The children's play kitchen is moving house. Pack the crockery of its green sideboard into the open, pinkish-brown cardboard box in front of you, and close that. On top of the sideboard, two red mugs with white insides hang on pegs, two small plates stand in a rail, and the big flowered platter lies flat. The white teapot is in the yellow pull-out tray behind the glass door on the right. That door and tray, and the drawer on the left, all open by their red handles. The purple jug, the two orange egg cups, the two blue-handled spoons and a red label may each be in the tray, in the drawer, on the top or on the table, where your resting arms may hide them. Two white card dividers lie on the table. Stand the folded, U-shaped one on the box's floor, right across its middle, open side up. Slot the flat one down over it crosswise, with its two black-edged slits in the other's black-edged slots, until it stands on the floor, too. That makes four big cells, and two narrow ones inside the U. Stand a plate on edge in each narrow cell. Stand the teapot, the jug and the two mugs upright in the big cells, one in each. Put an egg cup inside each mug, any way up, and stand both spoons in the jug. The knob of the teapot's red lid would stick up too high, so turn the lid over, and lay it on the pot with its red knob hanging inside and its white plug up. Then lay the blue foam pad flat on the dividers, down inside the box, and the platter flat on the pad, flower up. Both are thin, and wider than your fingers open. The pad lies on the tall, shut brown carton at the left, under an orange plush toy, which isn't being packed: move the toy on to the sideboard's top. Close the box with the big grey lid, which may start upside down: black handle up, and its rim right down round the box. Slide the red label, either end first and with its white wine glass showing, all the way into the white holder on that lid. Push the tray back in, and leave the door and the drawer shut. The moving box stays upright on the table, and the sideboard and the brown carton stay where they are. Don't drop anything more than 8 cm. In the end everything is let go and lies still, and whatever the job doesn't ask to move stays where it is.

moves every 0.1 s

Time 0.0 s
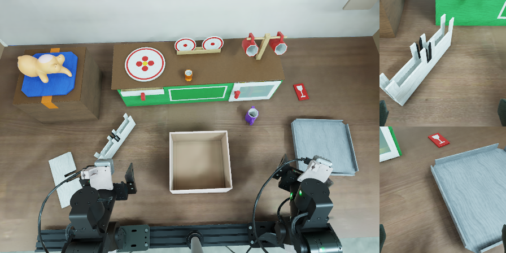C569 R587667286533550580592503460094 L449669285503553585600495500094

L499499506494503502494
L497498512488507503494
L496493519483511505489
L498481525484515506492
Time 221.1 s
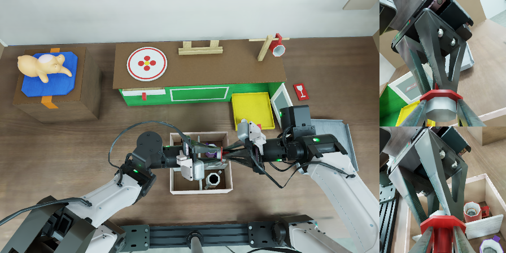C569 R526646287408540502513525596013 L525647288599510506500550413024

L499501500500500500492
L499501500500500500492
L499501499500500500495
L499501500500500500506
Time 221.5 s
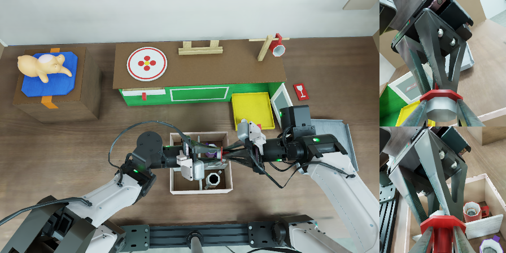C569 R526646287408540502513525596013 L525647288599510506500550414023

hold
hold
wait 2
R500500499499500500516
R500500499499500500516
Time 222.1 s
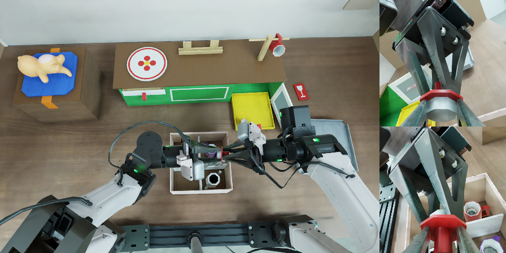C569 R526646287408540502513526596023 L525647288599510506500550414023

R500500500500500500509
L500501498
L500501498
hold
R514493499 L500502499495496503500
R528488499499500500500 L500502498491492506500
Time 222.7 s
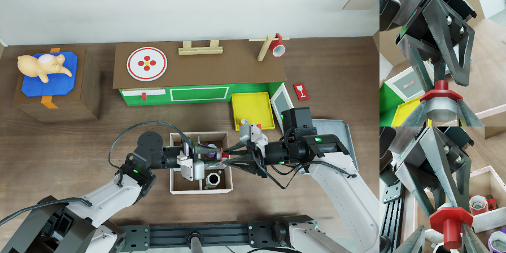C569 R529647284409541500516535592028 L525649287599513506499546411023

R526484507507499500500 L500497499492491505500
R523483514514502498500 L499494504492487505500
R525485512512508493500 L500496502488485507500
R528487510506514490500 L500495502486483508500
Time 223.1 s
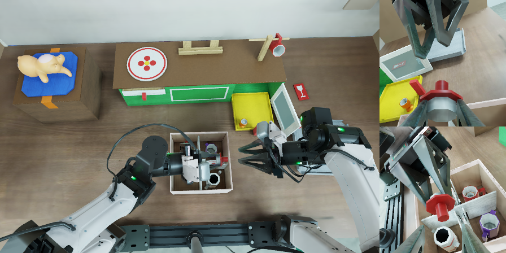C569 R538643286411544508523532592028 L525652285596525513504532405023

R529488508503517487500 L501490505487481507500
R530491507499519486500 L502486509488480507500
R532493507496520486500 L503483510488480506500
R535494507495521486500 L502481511489479506500
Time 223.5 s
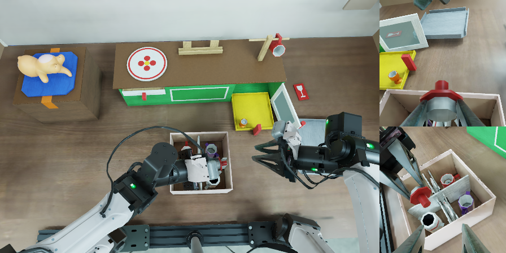C569 R547641287420555525545527585028 L524655282588542521516515403023

R537495507495522486500 L502482510488479506500
R538495507495522486500 L502481509488479506500
R539495506495521486500 L502481509488479506500
R541495506494521486500 L502480509488479505500
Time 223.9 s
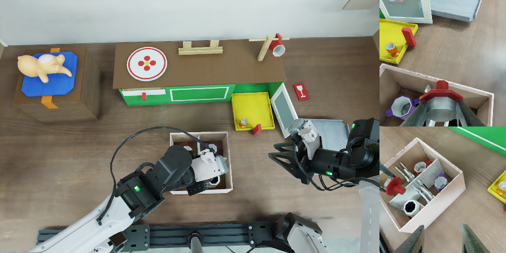C569 R558640288435566538567525570028 L524656281577558527532502405023

R542495506495521486500 L502481508488479505500
R543495505495522486500 L502483507487479506500
R543495504495522486500 L502487506486479507500
R543495504495522486500 L503488507486479506500
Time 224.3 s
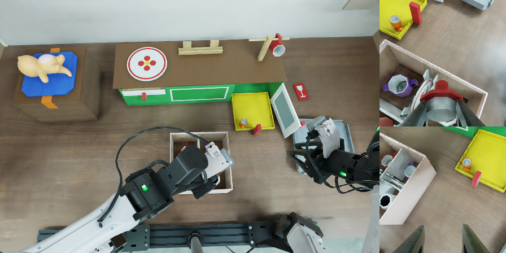C569 R570640289454576546583519552028 L523655280564571528549490413023

R543494503495522486500 L503487506487480506500
R543494504495523485500 L504488505487480506500
R544493504495523485500 L504488504487480506500
R543492503495524485500 L504489504486480506500
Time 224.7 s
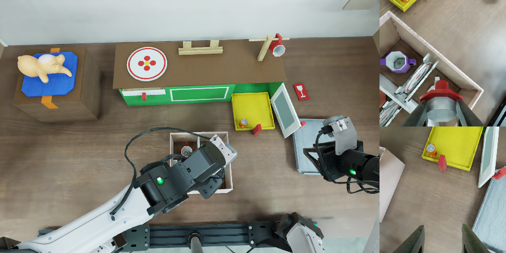C569 R582640290474583549594510532028 L522656279550583524565483426023

R543492502495524485500 L504489503486480506500
R531492502497518489500 L506489502486481506500
R521492501498512493500 L507490501486481506500
R513492502500507495500 L506491502486481506500
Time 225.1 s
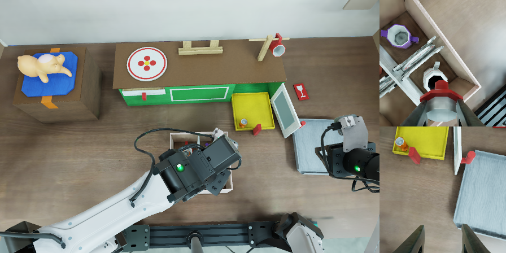C569 R589640289489587548599504517028 L522656278535592516580480443023

R510491503501504496500 L505492502486481506500
R508491503502503496500 L505492502486481506500
R508491504502502496500 L506493501485481506500
R506493503502502497500 L507494500485482505500
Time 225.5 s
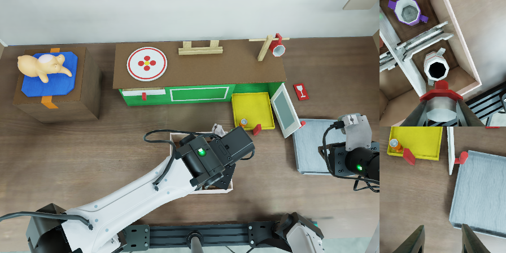C569 R590639290492587549599501514028 L522656276521598505591482461023

R504496502 L507494500484482505500
R502498501 L505495500484482506500
L505496501484481506500
L505496500483482506500
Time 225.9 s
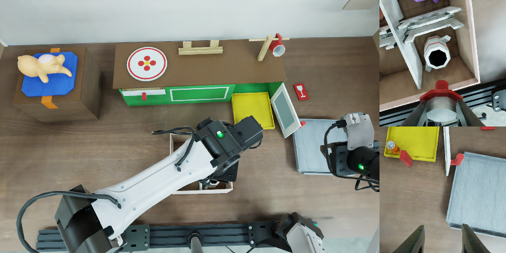C569 R591638290493587549599500513028 L522657275511599490597487480023

L505496500483481507500
L506497501483482507500
L506498501483482507500
L506503501489487504500
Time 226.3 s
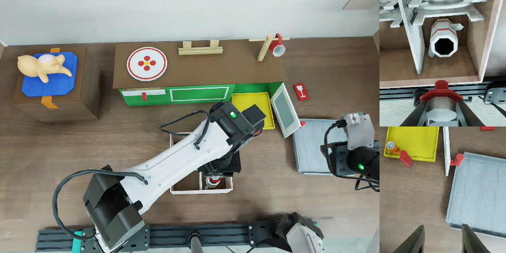C569 R591638290494587549599500513028 L522658275503596473600497499023

L506506502494491501500
L504506501497495499500
L502507501498497500500
L500510501498498501500
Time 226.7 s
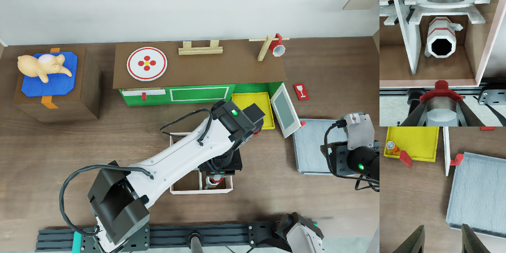C569 R591638290494587549599500513028 L523659275504595470600497503023

L499511501498498502500
L499512501498498502500
L499512501498498502500
L499509500
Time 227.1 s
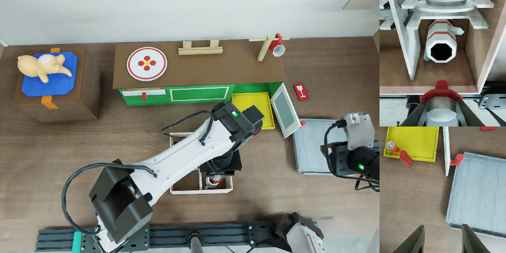C569 R591638290494587549599500513028 L523662275504595470600497504023

L499506500
L499504500
L499504501
L499503501
L499503501
L499503501
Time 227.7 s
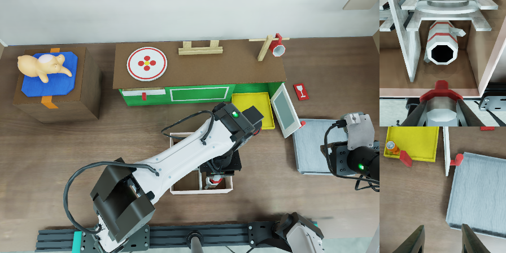C569 R591638290494587549599500513028 L523663275503595469600498504023

hold
hold
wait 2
L500507501
L500514502500501501500
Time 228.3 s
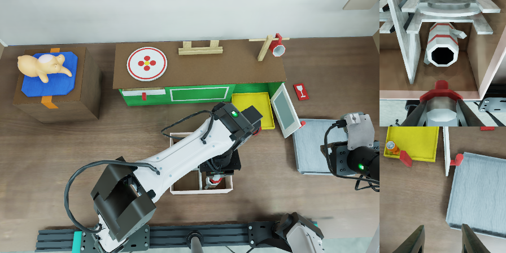C569 R591638290494587549599500513028 L523665275503595469600498505023

L500520502
L499523501
L498521500
L498518500
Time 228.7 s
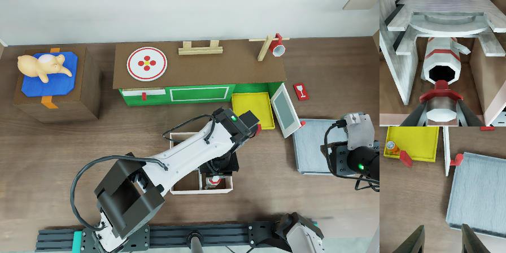C569 R591638290494587549599500513028 L523672275502595468600499505023

L499514500
L499509501
L499507501
L500507501
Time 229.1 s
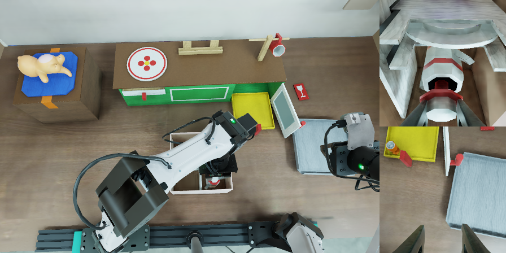C569 R591638290494587549599500513028 L523676275502595468600499505023

L500509501
L500509501
L500509501
L500507501
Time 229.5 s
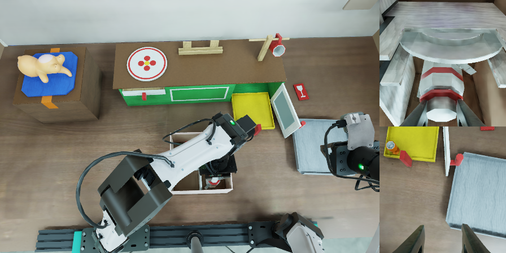C569 R591638290494587549599500513028 L523679275502595468600499505023

L499504501
hold
hold
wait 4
L499501501501501500514
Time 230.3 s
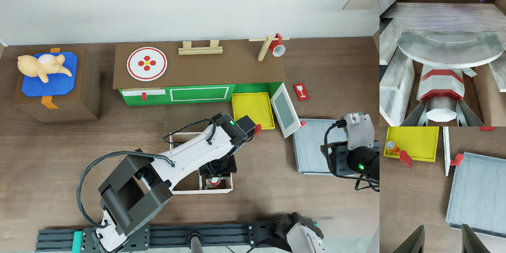C569 R591638290494587549599500513028 L523679275503595468600499505026

L499501500501501500511
L499500500501501500505
hold
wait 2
R495499514505500501505 L500491500502500498500
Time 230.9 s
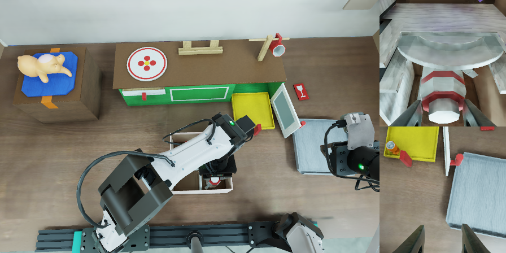C569 R592637291494586551599499513029 L523679275503595468600499505034

R490497529510501501505 L500483500504500496500
R485500527509501504500 L501479500505500495500
R481506525507503507505 L503471502505500495500
R481507528508504507505 L505464503505500495500
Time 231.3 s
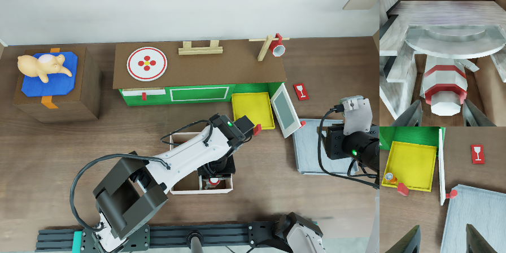C569 R589633303495576564599495514036 L522677275503595469600498505034

R481507533508505507500 L507459504504500494500
R487511518503506506500 L509463505505500494500
R489513518502507505505 L501459507505500493500
R489513525503507504505 L490456506504500494500
